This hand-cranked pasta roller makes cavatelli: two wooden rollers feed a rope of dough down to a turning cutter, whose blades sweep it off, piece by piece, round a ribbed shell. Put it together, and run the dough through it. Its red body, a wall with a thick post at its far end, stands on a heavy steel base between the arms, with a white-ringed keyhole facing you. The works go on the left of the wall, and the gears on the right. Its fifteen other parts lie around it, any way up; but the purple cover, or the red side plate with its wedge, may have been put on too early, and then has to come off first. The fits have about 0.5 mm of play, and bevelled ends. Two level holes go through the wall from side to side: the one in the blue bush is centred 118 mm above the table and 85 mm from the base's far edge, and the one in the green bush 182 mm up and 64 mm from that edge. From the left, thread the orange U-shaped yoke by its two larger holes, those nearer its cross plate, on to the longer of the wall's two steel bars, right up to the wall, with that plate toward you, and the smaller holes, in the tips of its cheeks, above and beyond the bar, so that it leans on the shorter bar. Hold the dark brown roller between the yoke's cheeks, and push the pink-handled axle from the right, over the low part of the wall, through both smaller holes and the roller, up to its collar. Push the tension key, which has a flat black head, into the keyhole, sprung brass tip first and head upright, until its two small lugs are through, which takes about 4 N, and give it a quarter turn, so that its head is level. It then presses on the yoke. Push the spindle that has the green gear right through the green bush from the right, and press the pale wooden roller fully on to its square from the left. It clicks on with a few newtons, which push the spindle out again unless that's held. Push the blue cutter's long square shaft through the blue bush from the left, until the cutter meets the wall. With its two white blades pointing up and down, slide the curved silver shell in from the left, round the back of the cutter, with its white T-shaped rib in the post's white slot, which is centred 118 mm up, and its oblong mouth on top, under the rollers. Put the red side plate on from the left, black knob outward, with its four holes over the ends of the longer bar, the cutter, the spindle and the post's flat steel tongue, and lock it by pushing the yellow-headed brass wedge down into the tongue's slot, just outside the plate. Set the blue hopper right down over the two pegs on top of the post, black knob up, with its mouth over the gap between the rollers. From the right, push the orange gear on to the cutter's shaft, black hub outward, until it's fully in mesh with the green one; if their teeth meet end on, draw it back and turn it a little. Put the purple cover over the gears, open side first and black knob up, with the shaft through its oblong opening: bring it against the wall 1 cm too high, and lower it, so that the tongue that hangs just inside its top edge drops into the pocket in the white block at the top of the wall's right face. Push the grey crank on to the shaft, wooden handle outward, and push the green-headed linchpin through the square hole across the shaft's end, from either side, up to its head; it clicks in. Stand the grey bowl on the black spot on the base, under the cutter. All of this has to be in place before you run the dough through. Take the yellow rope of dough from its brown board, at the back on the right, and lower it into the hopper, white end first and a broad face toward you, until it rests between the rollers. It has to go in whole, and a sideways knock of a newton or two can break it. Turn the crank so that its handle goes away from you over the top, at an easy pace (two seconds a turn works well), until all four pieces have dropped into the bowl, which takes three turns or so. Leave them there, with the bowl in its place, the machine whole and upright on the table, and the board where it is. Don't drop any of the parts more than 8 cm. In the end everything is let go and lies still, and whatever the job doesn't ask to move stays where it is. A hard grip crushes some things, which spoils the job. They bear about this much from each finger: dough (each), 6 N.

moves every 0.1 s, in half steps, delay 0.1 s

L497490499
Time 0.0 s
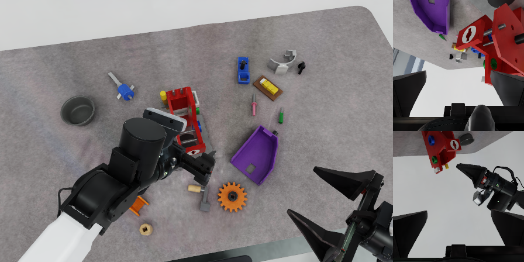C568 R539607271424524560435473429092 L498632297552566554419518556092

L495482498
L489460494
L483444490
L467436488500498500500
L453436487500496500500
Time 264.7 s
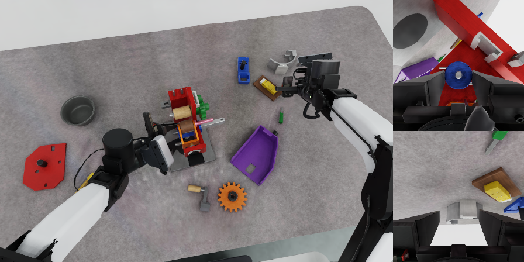C568 R576678367500573568400501499055 L488664317572534560479428566038

L504498500
L504498500
L504498500
L504498500
L504498500
L504498500
L504498500
L504498500
L504498500
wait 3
L500500500
L498500501
L498500501501500502518
L498500501501500502518
L498500501501500502514
L490506502
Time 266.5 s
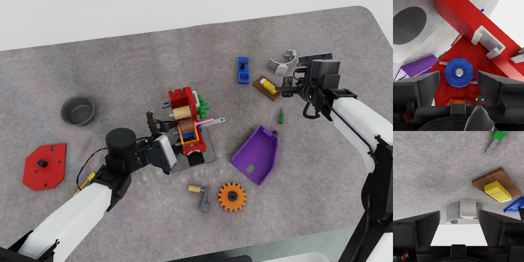C568 R576678367500573568400501499055 L490663316574534559480428566054

L486506504
L488506503
L492506501
L492504497
L491502495
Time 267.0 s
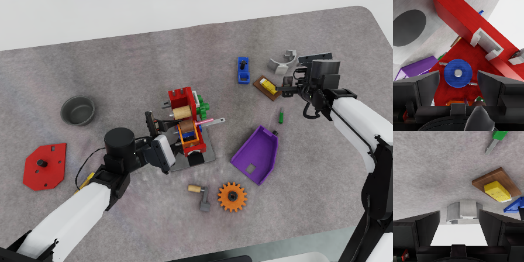C568 R576678367500573568400501499055 L489664317573534559480428566054

L485496489
L480492484
L480490482
L482492484
L486494486
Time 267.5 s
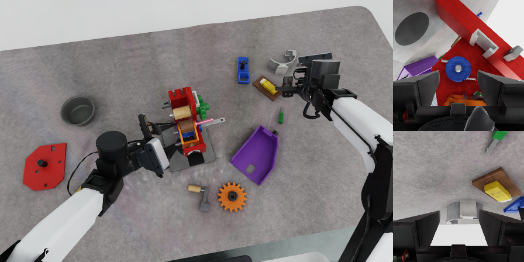C568 R576678367500573568400501499055 L485662314572534560479428566054

L488496488
L491496489
L491496489
L491496489
L491498489
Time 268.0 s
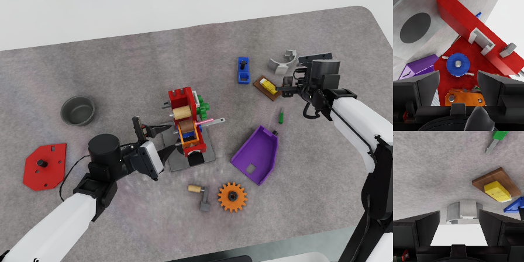C568 R576678367500573568400501499055 L482661312572534560480428566054

L495498493
L498500496
hold
hold
R494498516 L488492492500498496500
R486496530500502500500 L476484488501494491500
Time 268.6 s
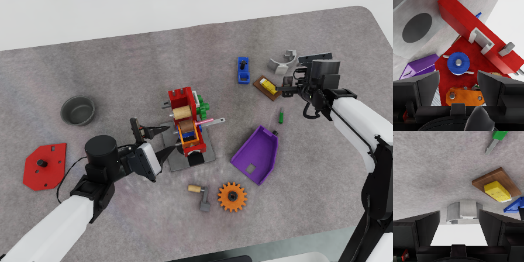C568 R576678367500573568400501499055 L481660311572534560479428566054

R483498531501504502500 L460468482500486485500
R485500528501506502500 L450458473500482480500
R493500520 L458464478501484482500
R498500510 L464462471500484478500
L462460461498484475500
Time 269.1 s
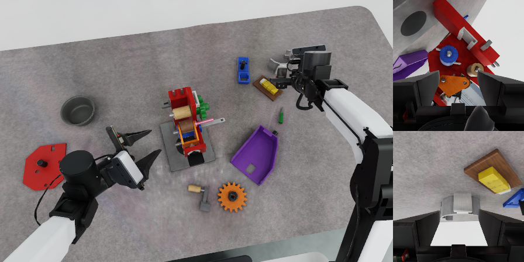C568 R572678374501572569400500501055 L471653304568526569463431562054

L467458466499484477500
L477456460499488472488
L484454450498490468488
L488460460497492473494
L499460457497498473491
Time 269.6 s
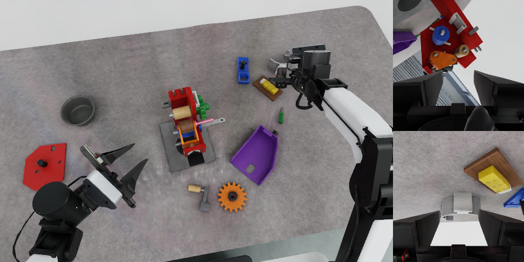C568 R572678374501572569400500502055 L466644295565513575445440558043

L508458447496500469491
L511462452495502472495
L517460452496504474494
L523464445493508473494
L522466450494508474500
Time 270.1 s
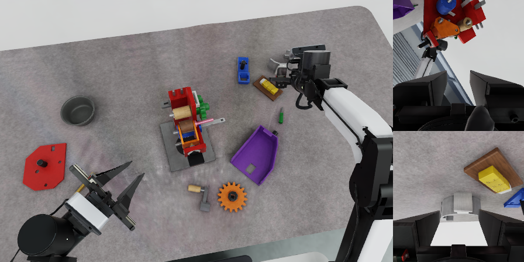C568 R572678374501573569400500502055 L469634283568501573435454561030

L523468447494510474500
L527468441492514475500
L525468444492514475500
L521478450492512480500
L517486456493510483500
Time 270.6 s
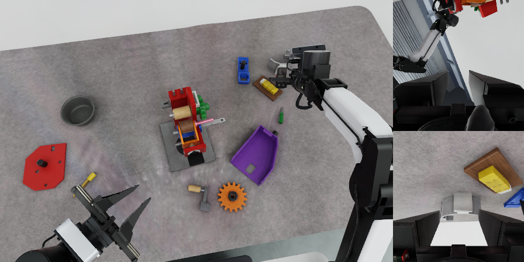C568 R572678374501573569400500502055 L475627269575491566435469570029

L511488465493508488500
L508490473494506490500
L508492477494506492500
L506494484497504493500
L505494485498502494500
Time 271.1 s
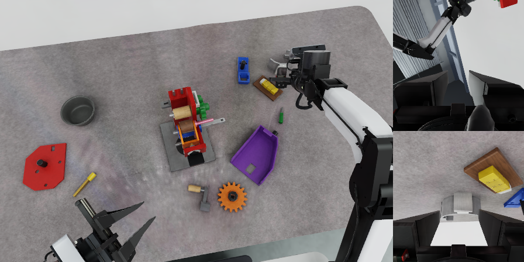C568 R572678374501573569400500502055 L478624262579487560438478575029

L503494486498502494500
L501494487498502494500
L502496488498502494500
L502496488
L501496493
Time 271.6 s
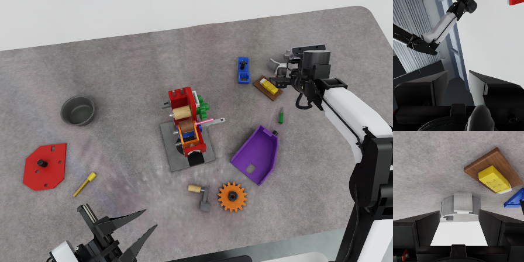C568 R572678374501573569400500502055 L479623258580485558440481578029

hold
L496498502
L496498502
L496498502
hold
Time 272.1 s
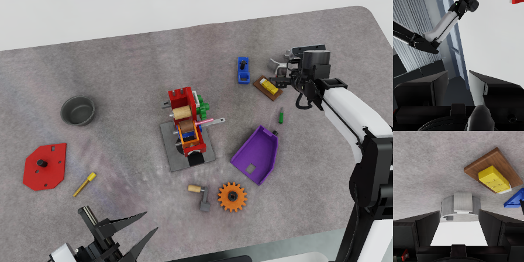C568 R572678374501573569400500502055 L479623257580485558440481578029

hold
hold
hold
R496500510
R491502521502502499500
R490512532
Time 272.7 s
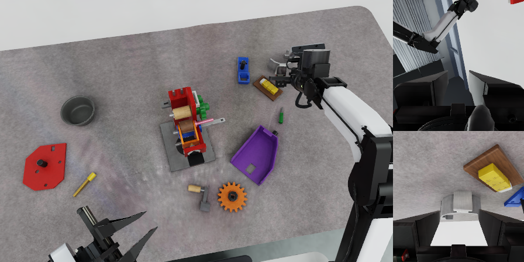C568 R572678376502572569400500502055 L479623258580484558440481577029

R489520537501504502500
R494518526
R500516520
R501514519
R502516514
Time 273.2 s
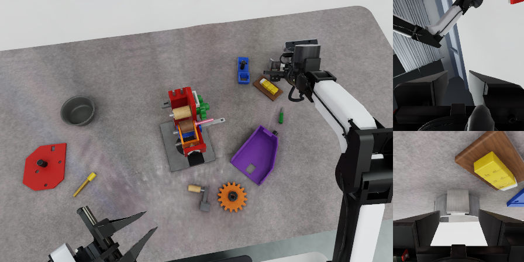C568 R570681383502572570400500503055 L479623258580484558440481577029

R502516510
R502512510
R503510512
R505512511
R504508505
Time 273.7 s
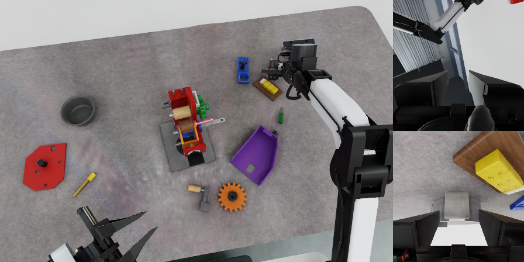C568 R570684386502572570400500503055 L479623258580484558440481577029

R503506503
R502506506
R503506503
R503504501
R502502499
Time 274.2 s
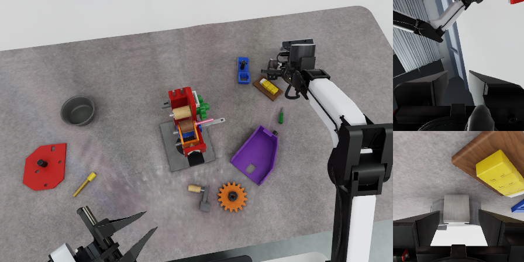C568 R570686386502572570400500503055 L479623258580484558440481577029

hold
R504502498
hold
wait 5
R499498503502500499460
R499498503502500499460
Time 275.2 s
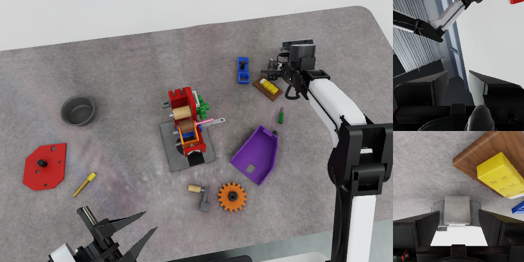C568 R570686386502572570400500504041 L479623258580484558440481577029

R500500500500500500460
R500500500500500500465
R500500500500500500465
R500500500500500500465
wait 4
R500492500
R500484500
R494464496499500503490
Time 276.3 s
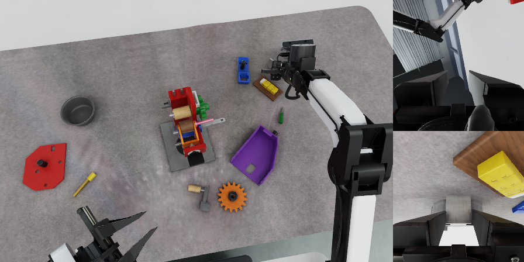C568 R570686386502572570400500504036 L479623258580484558440481577029

R487444495500500506490
R473428487504498514490
R456424482504498520490
R455436480504498520490
R452448472501498523490
